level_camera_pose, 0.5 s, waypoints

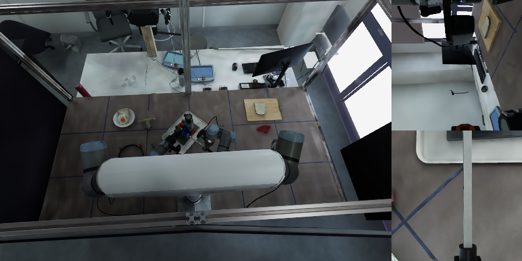R 89 1483 527, -9 99 -10, 61 13 78, 19. L -97 1328 632, 62 12 77, -8 99 -9, 20. Camera 1651, 0 91 42, 100 0 0
R522871382491599490561513578019 L476832408562512577492599491020

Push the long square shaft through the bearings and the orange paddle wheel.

R522871382491599490561513578000 L476849408562512578492599491000
